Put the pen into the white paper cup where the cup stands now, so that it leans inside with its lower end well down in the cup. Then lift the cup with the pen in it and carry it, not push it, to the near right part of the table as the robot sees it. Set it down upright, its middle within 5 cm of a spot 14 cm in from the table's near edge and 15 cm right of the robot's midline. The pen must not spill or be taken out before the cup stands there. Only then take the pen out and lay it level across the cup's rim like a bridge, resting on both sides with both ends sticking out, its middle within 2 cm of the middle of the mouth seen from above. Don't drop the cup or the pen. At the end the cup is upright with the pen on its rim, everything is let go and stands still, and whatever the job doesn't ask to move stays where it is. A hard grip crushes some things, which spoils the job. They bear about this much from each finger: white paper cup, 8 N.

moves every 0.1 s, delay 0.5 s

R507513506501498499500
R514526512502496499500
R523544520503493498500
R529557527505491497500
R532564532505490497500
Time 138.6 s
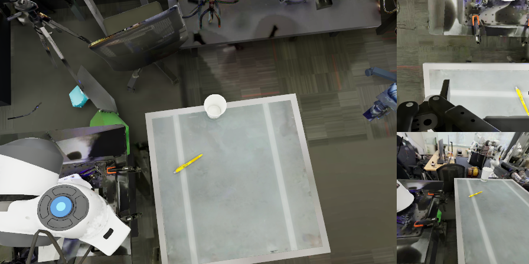C579 R435701230487598484489515598088e326654240

R533566533506490497500
R533566533506490496500
R533565533506490496500
R533565533506489496500
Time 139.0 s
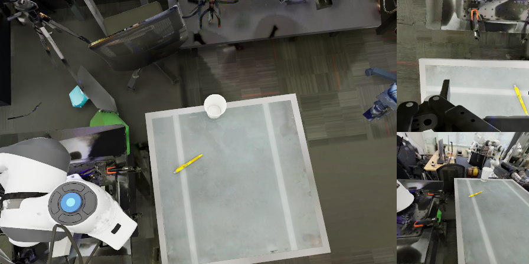C579 R439708232489598484485514598088e327654239

R533565533507489497500
R534565533507489497500
R534565532507489498500
R535565532507489498500
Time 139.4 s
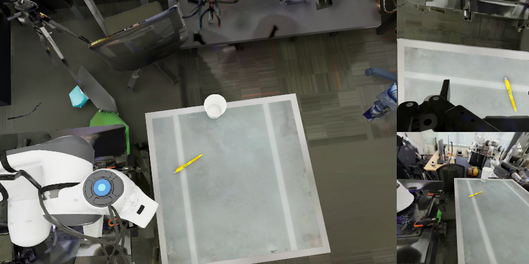C579 R449727241494599487476511597088e333650237

R535565532507489498500
R536565532507490498500
R536566531506490498500
R536566531506490498500
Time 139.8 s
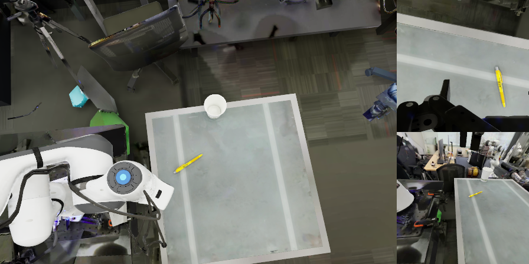C579 R459746250500600491467508594088e345645237

R537565530505490497500
R535555525504491498500
R532545521503492498500
R525528513502495499500
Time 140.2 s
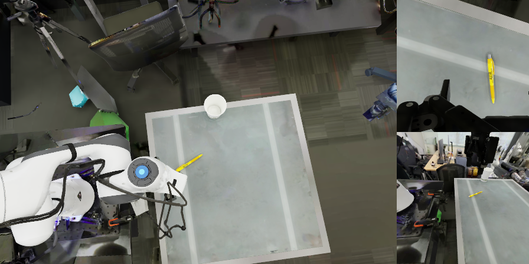C579 R468765259504600497457504590088e364641240

R518514508502497499500
R513503505
R509498504
R507496503
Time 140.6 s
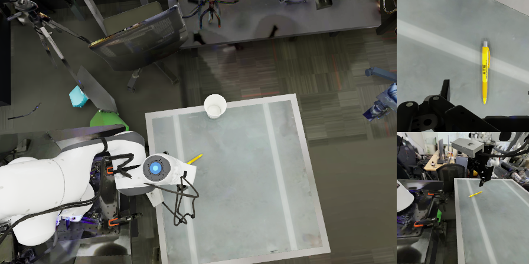C579 R476783267507600502449501586088e385641246

R505496503
R504497502
R503498501
hold
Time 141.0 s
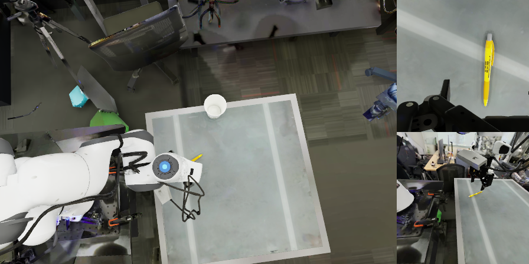C579 R480789269506600503447500585088e395643249

hold
hold
hold
hold
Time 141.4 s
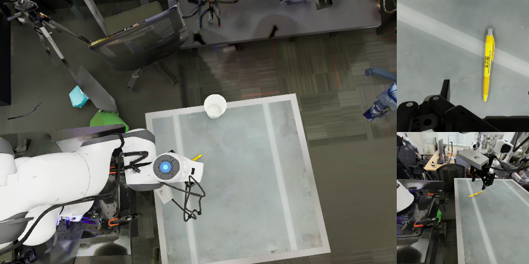C579 R481789269507600504446500584088e395643249

R492513500500500500460
R485526500500500500460
R478538499500500500460
R475543499499500501465
R477541499499499501475
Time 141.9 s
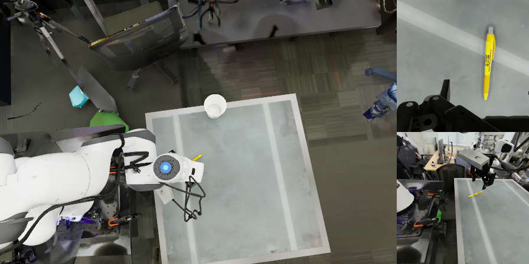C579 R481788269507600505446500584088e396643249

R482533500499499500485
R488527501500499500494
R493522500
R495518499
